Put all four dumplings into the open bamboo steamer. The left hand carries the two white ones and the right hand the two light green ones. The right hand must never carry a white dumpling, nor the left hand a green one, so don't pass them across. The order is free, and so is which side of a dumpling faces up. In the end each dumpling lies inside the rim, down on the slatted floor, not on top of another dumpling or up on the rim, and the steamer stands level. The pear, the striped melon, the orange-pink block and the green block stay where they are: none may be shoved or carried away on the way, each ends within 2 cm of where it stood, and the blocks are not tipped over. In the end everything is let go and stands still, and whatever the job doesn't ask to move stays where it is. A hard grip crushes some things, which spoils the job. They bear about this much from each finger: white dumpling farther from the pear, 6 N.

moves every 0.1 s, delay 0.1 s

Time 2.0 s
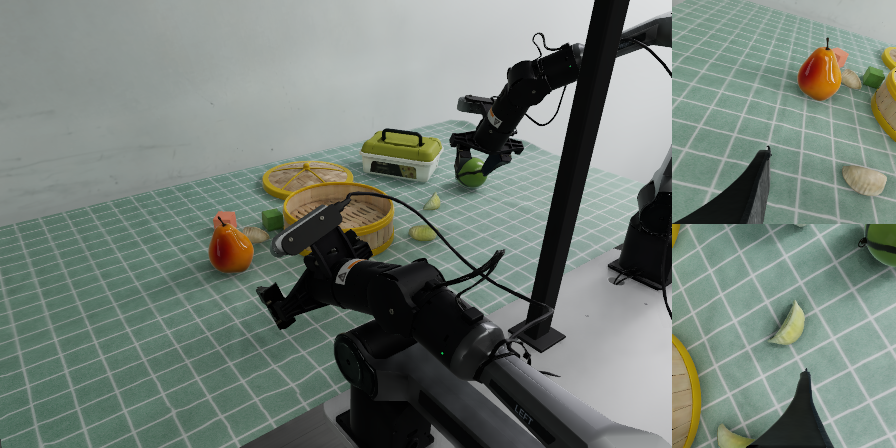C528 R568606498483589543599515508055 L485598398445537575573478564100

R478513509499515493500
R479513509499515494500
R484512508499514494500
R488510507499512494500
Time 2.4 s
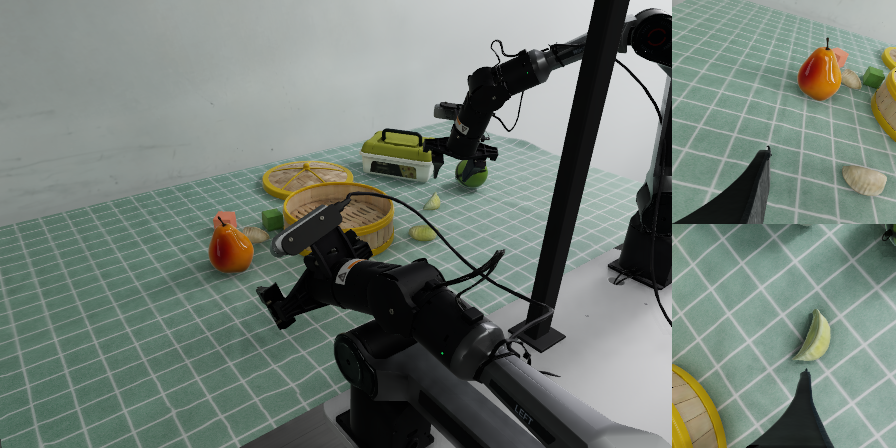C528 R559610501494590543599510493055 L485598398445537575573478564100

R490508506500511494500
R493507505500509495500
R495506504500508496500
R497505503500506496500
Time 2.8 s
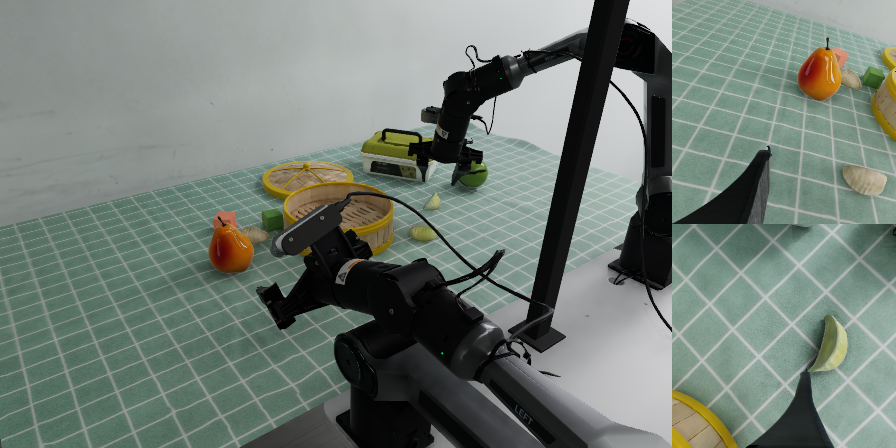C528 R555612503501590543598507483055 L485598398445537575573478564100

R499504504499507496500
R501504506498508495500
R502504507497509495500
R503504505497507496500
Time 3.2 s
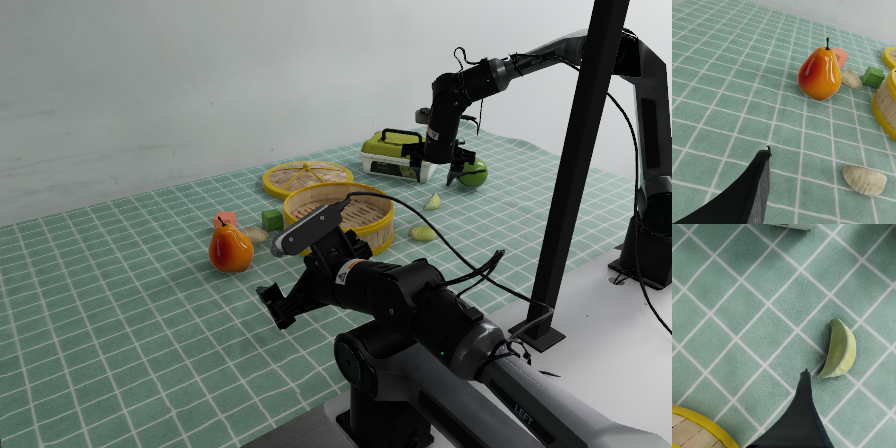C528 R553613504506591541597504477055 L485598398445537575573478564100

R505503503498505497500
R505502501499503497500
R505502500499502498500
R504502500
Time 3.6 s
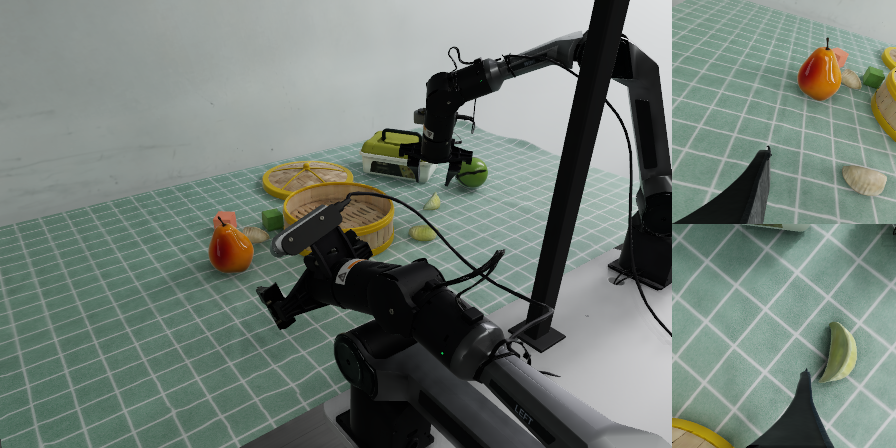C528 R553613505508591540597502474055 L485598398445537575573478564100

R504502500
R504502501
R503501501
hold
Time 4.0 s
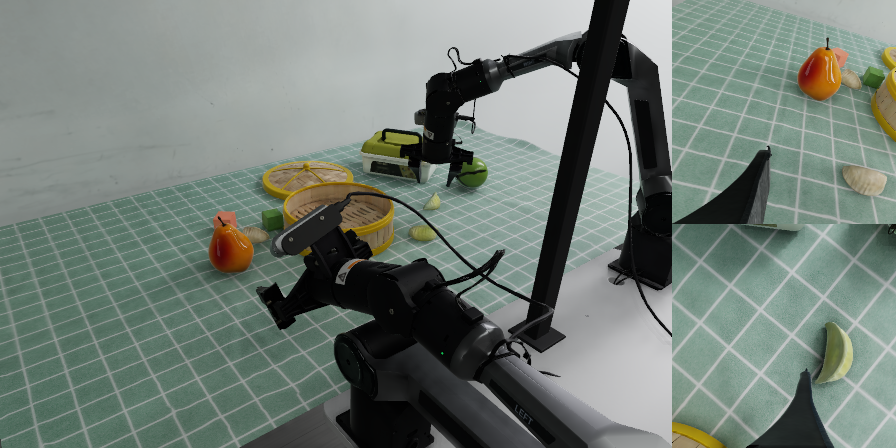C528 R554613505510591539596501473055 L485598398445537575573478564100

hold
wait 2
R501508502500502500500
R502516504500504499500
R502526506500504499500
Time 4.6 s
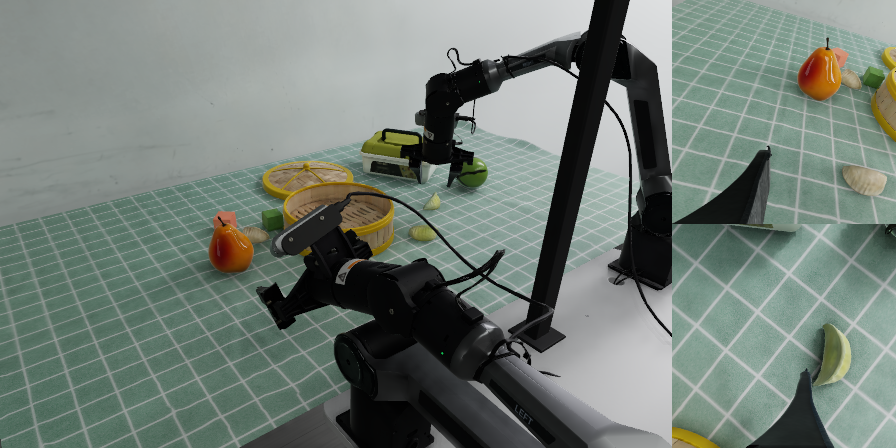C528 R555615505512591539596500471055 L485598398445537575573478564100

R502532508500503500500
R502531508
R501527507
R501520505502499501489
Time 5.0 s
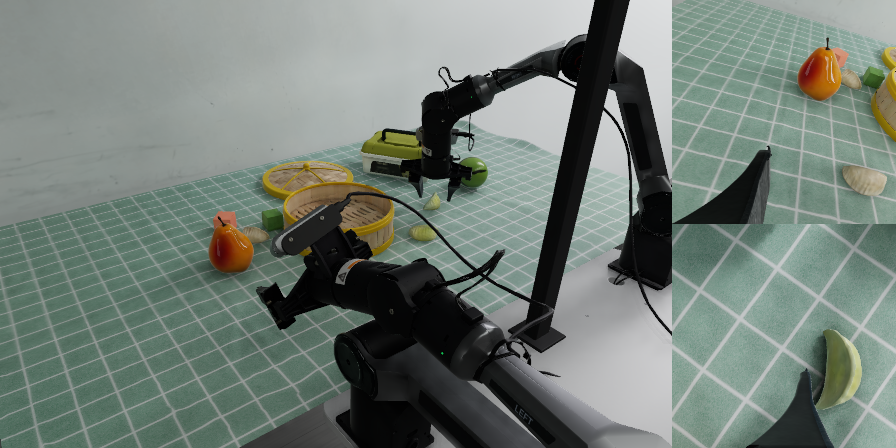C528 R556625507514592537594499467055 L485598398445537575573478564100

R500515504502499500489
R500509503501499500467
R500505502501499500472
R500502502501498500486
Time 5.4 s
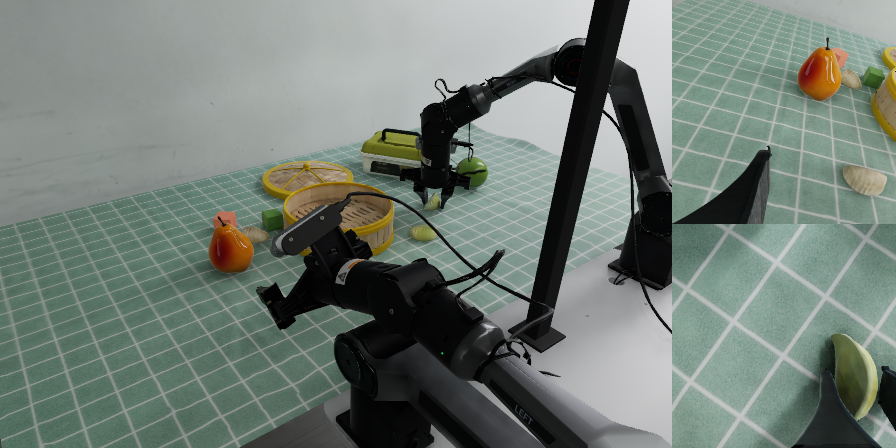C528 R556628508514592538594499466023 L485598398445537575573478564100

R500502502501498500493
R500502501501498500494
R500502501501498500494
R499496500501499500504
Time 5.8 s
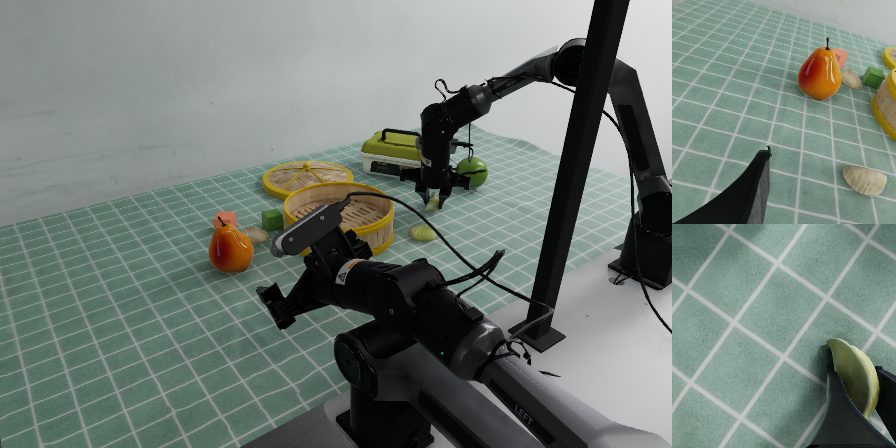C528 R556628508514592538594499467023 L485598398445537575573478564100

R499491499
R497480497501499501500
R493469495501498502500
R487461492502496503500
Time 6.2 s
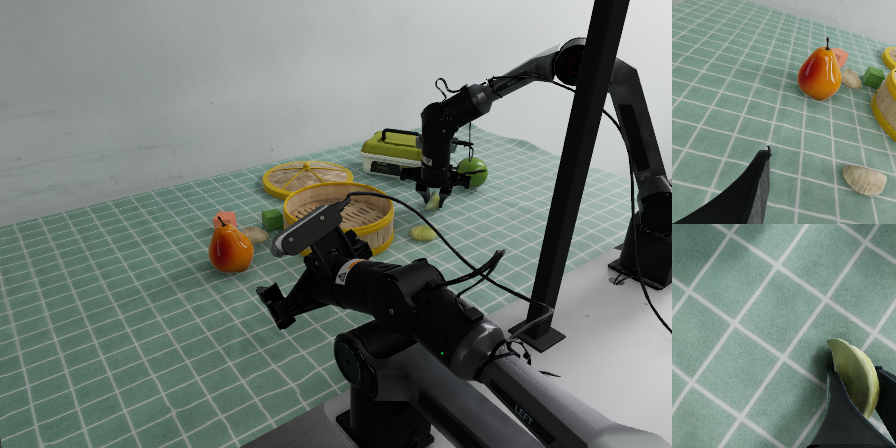C528 R556625508514591539594500467023 L485598398445537575573478564100

R481458488502493504500
R485471489501495503500
R492483492500497502500
R497491495
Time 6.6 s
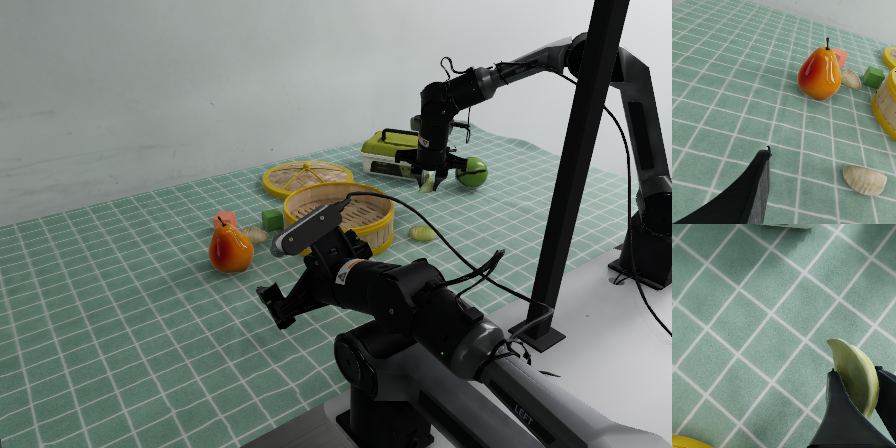C528 R551617506508590542596504473023 L485598398445537575573478564100

R499494496
R499494496
R499494496
R499494496
R498496498
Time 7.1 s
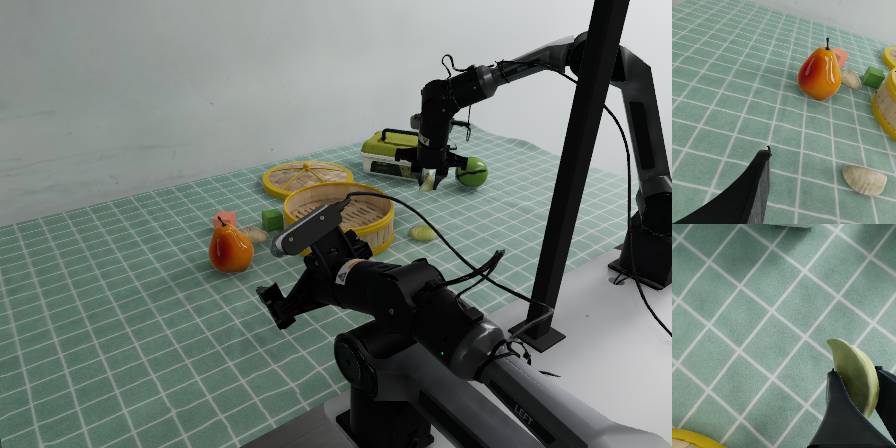C528 R551616506508591541596504473023 L485598398445537575573478564100

R498498499
hold
hold
hold
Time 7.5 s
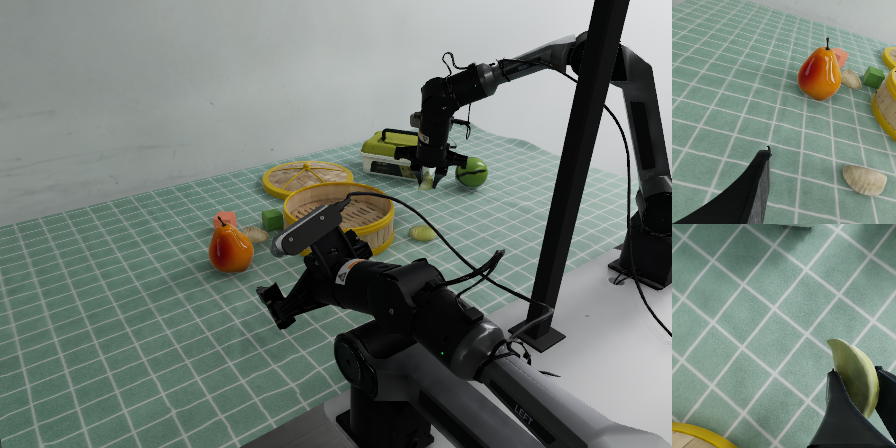C528 R551615505508591541596504473023 L485598398445537575573478564100

hold
R496493498500499500506
R492486496500497500500
R480483493500491500500
R471484490500485500500
R464488488500481500500
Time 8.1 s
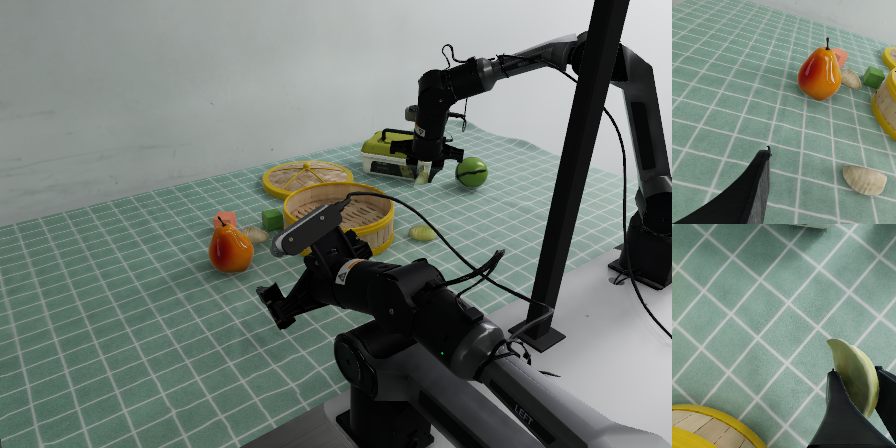C528 R545609504503591542598506481023 L485598398445537575573478564100

R461494486501479499500
R472500490500485499500
R472501489501485499500
R467501488501483499500
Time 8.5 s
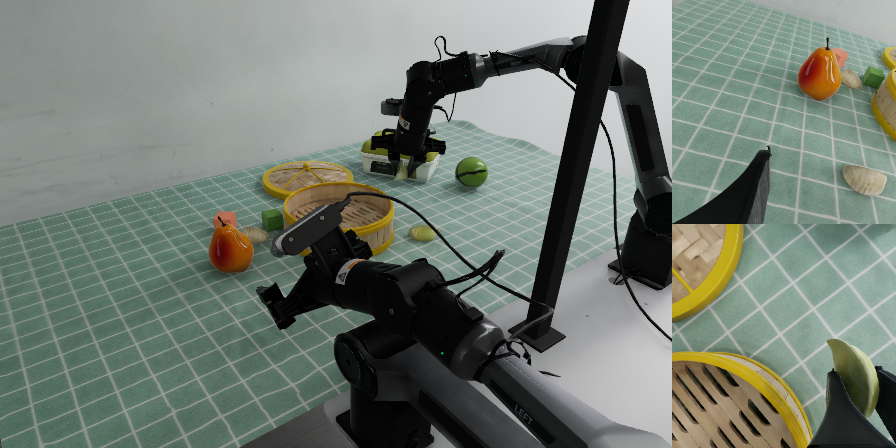C528 R534606500494590543600506500023 L485598398445537575573478564100

R474501491501486499500
R471503488501484499500
R467505486502482499500
R473505489501486499500
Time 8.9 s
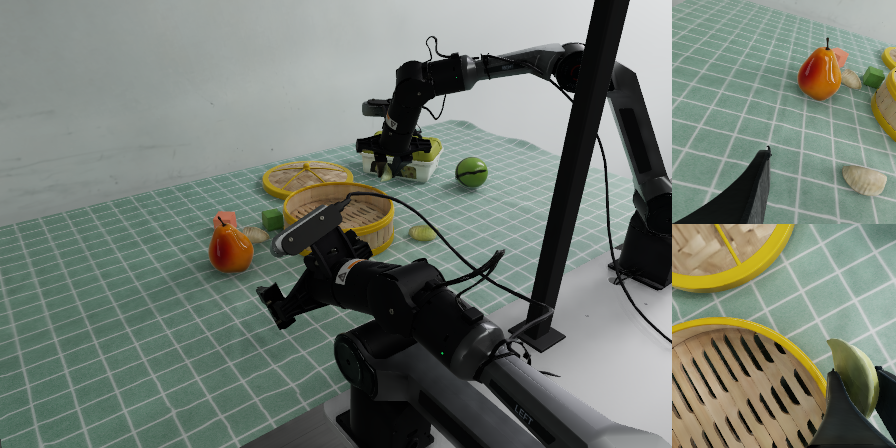C528 R523606496487590542598505521023 L485598398445537575573478564100

R472509487501485498500
R468512487502483498500
R476511490502486498500
R478517491501488498500
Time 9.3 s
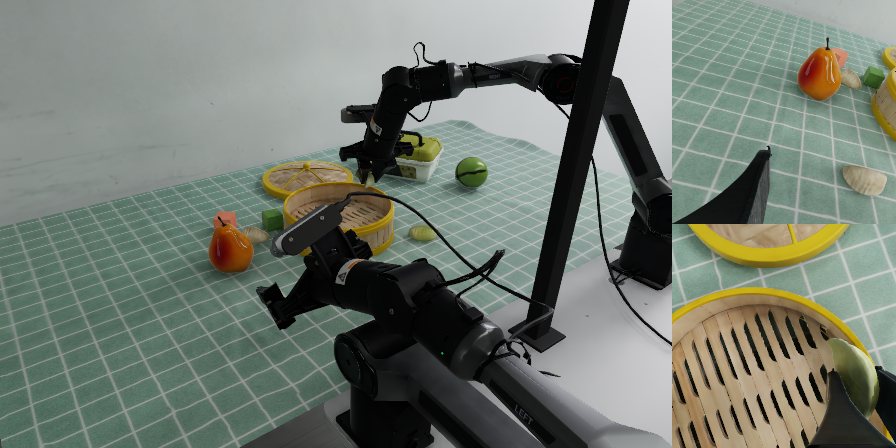C528 R516608492483590541594502535023 L485598398445537575573478564100

R480520494501490499500
R480520496501491500500
R484521497501493500500
R488519499500495500500
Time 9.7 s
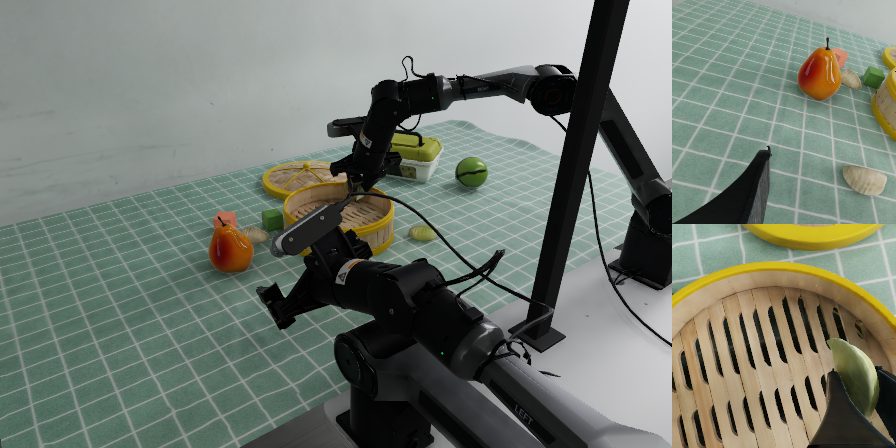C528 R511614491481590540590499544023 L485598398445537575573478564100

R490516501500497500500
R492514502
R493512502500498501500
R494511502
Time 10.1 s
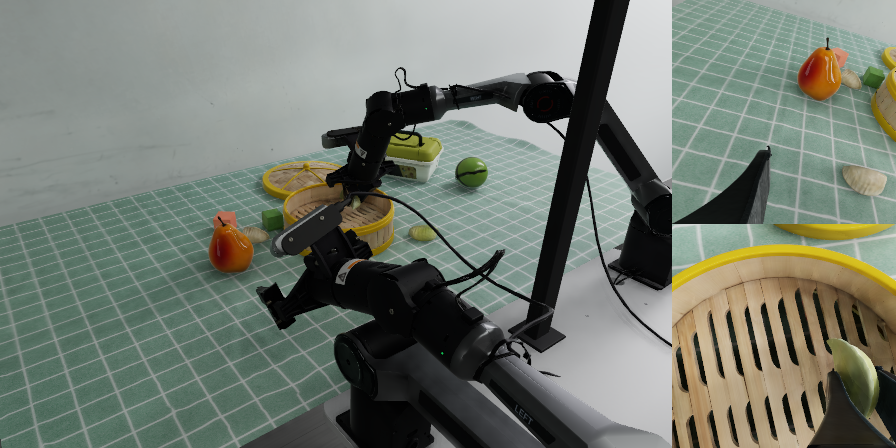C528 R510618490482590539589498546023 L485598398445537575573478564100

R494512503
R496513503
R497512503
R498510502
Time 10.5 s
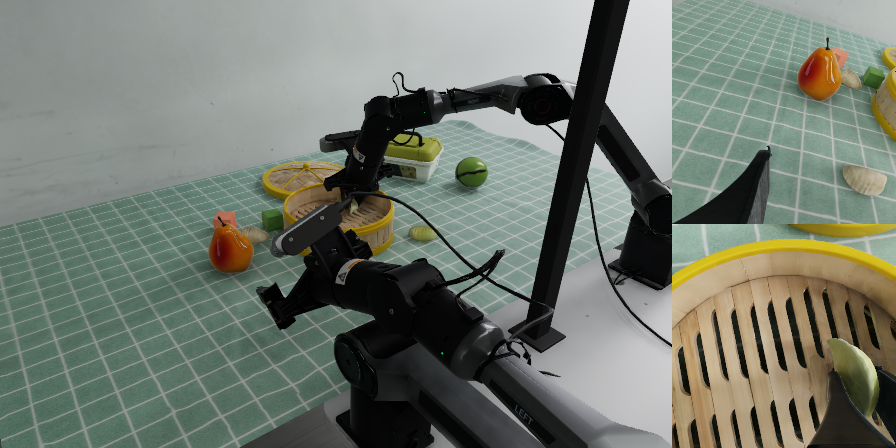C528 R509619490480590539588499547023 L485598398445537575573478564100

R498508502
R499508502
R499507503
R499507502
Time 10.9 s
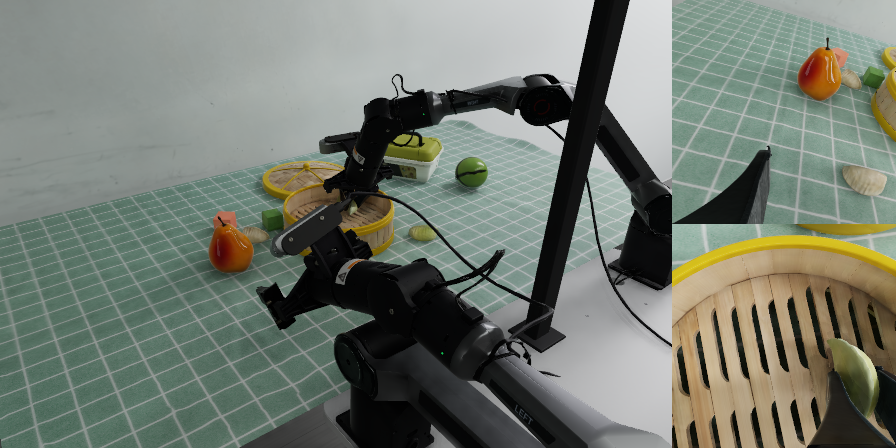C528 R508620490480590539588499547023 L485598398445537575573478564100

R499506502
R500504503500500500516
R500501503501500500516
R501500502501500500509
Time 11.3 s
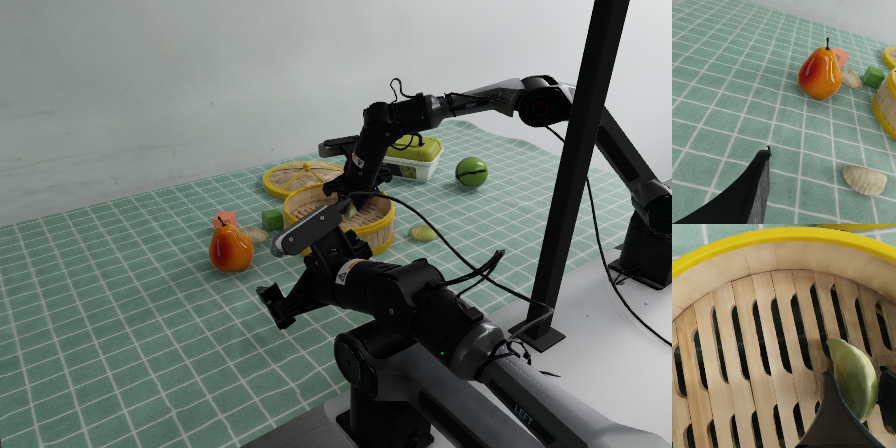C528 R508622490480590539588500548037 L485598398445537575573478564100

hold
hold
hold
R499498500
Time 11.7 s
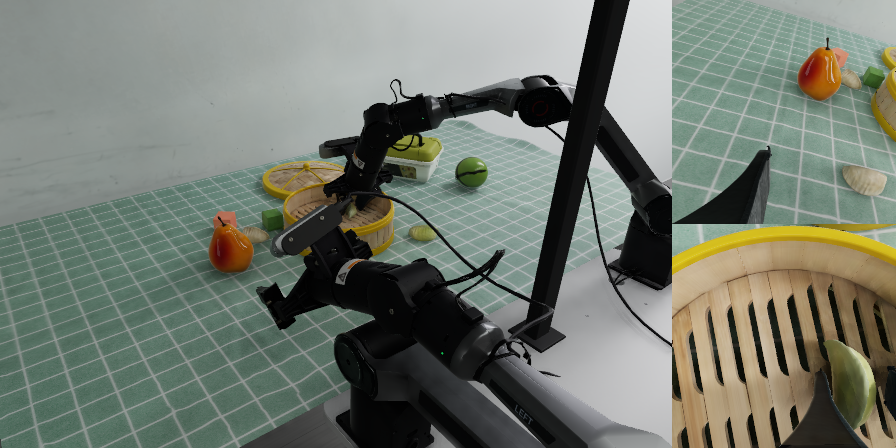C528 R508622491480590539588499548038 L485598398445537575573478564100

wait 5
R500489498
R501480496500500502500
R506464492500497502500
R509450488500495503500
R517452482499487501500
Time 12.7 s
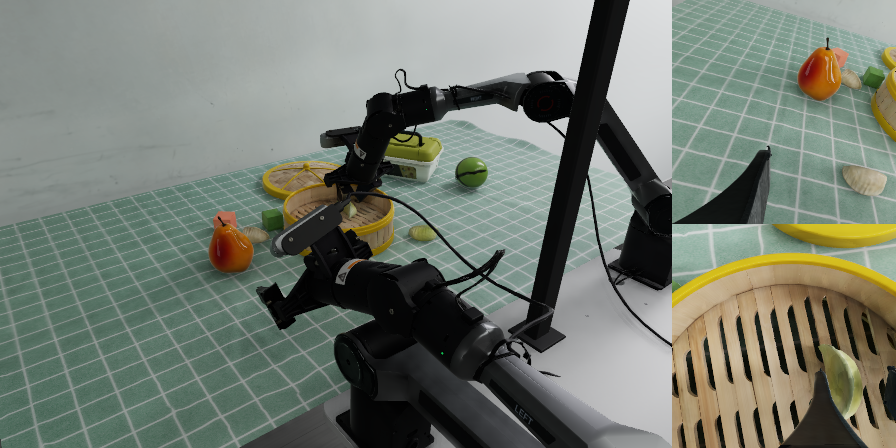C528 R509612490476588540587501549038 L485598398445537575573478564100

R523460477497481499500
R528477477497477496505
R527487478497475496505
R527496480497475496505
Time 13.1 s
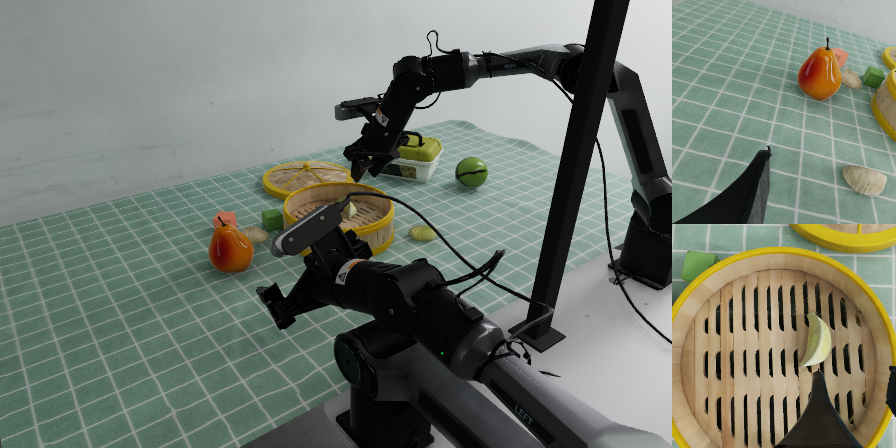C528 R517601484470590532574501567042 L485598398445537575573478564100

R528501482497475497500
R530505483498475498500
R531508483498475499500
R533511483499475500505
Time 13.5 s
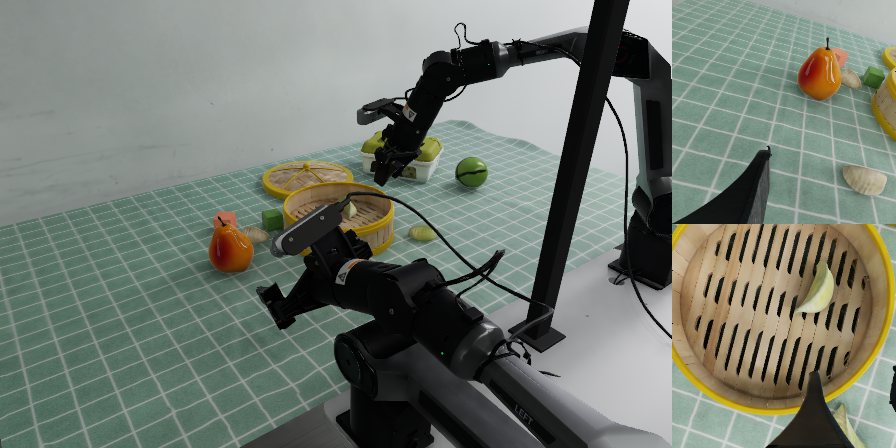C528 R528601479467592521552499585045 L485598398445537575573478564100

R534513483499475500505
R522509488499483501500
R519510490500486502500
R518510491500488502500
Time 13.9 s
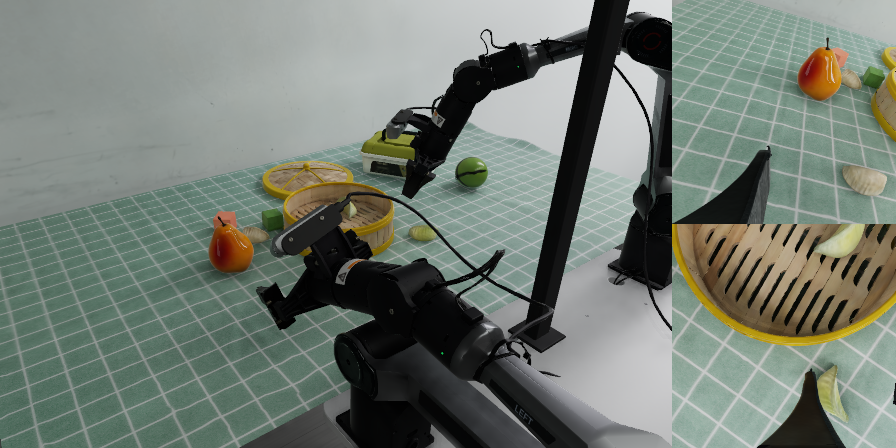C528 R537605475464592513532499595049 L485598398445537575573478564100

R519512492500488502500
R516510492500490502500
R511510494500493502500
R507509496500495502500
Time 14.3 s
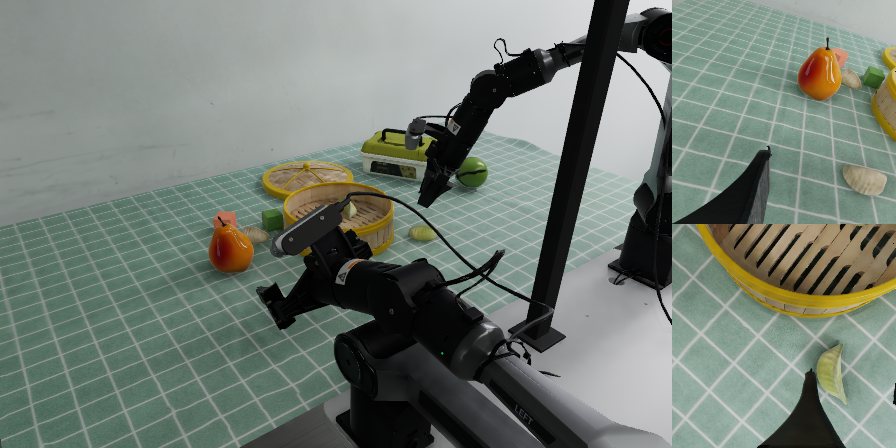C528 R543609473462592509520498598049 L485598398445537575573478564100

R505509497499497502500
R504508498499498502500
R504507498499498501500
R504507498
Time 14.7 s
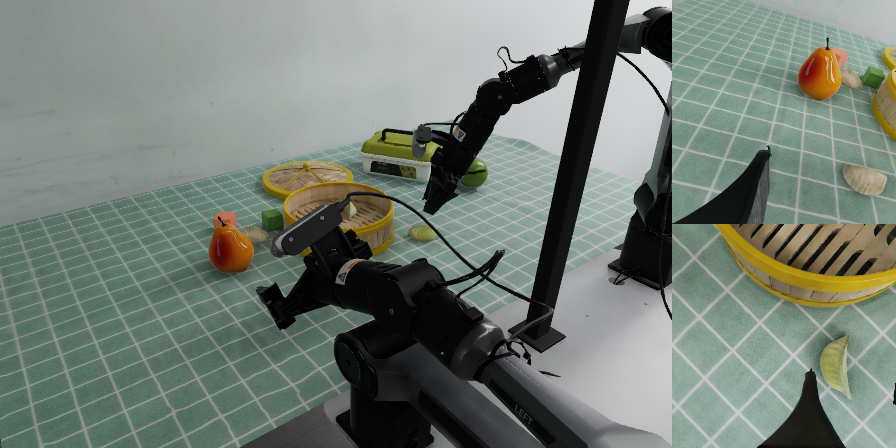C528 R545612472461592508516498599049 L485598398445537575573478564100

R504507497499498501500
R503506498
R502503498
hold
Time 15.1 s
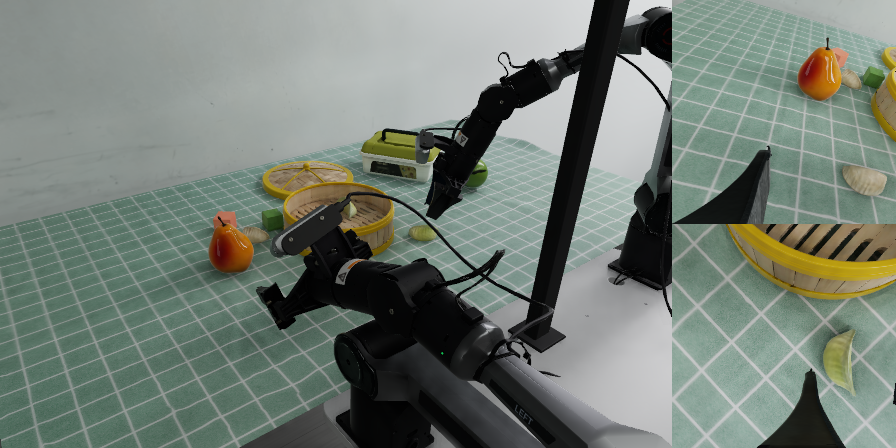C528 R546614472461592507514498599049 L485598398445537575573478564100

hold
hold
R499509501
R497517503
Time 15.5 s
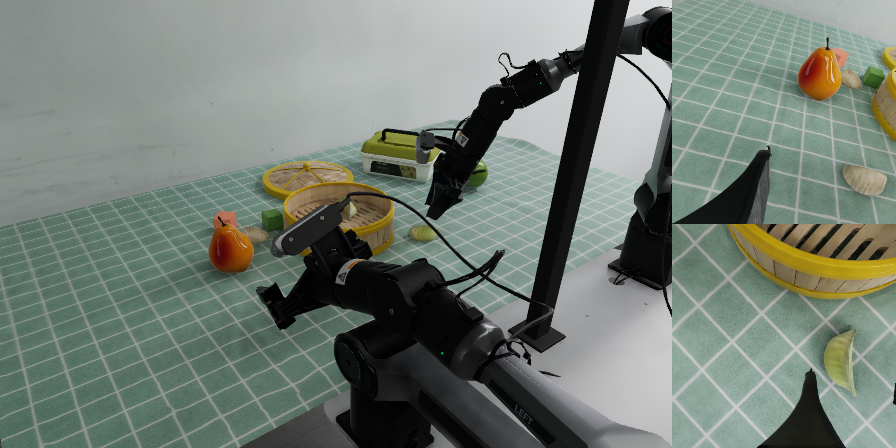C528 R546614472460591507514499599049 L485598398445537575573478564100

R495526505
R494534504
R495533503
R496529502
